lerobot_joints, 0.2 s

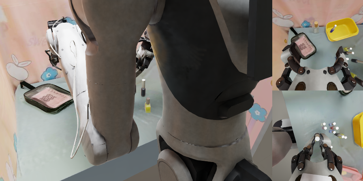R joints -32 -60 16 -121 -33 1 74, 268 57 174, 6 50 -87, 99 -12 0, 15. L joints 89 -85 -94 -127 77 -6 -64, 453 248 212, 80 -11 -59, -12 -99 3, 121. Camera -340 380 582, 72 -40 -57, -48 -88 1
{"right_j1.pos": -31.8, "right_j2.pos": -59.9, "right_j3.pos": 16.2, "right_j4.pos": -120.9, "right_j5.pos": -33.2, "right_j6.pos": 0.5, "right_j7.pos": 73.8, "right_grip.pos": 12, "left_j1.pos": 89.5, "left_j2.pos": -85.4, "left_j3.pos": -94.3, "left_j4.pos": -126.9, "left_j5.pos": 77.4, "left_j6.pos": -6.1, "left_j7.pos": -64.4, "left_grip.pos": 100}

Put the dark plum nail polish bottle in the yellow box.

{"right_j1.pos": -29.3, "right_j2.pos": -62.2, "right_j3.pos": 17.7, "right_j4.pos": -115.6, "right_j5.pos": -32.0, "right_j6.pos": 1.3, "right_j7.pos": 73.9, "right_grip.pos": 0, "left_j1.pos": 89.5, "left_j2.pos": -85.4, "left_j3.pos": -94.3, "left_j4.pos": -126.9, "left_j5.pos": 77.4, "left_j6.pos": -6.1, "left_j7.pos": -64.4, "left_grip.pos": 100}
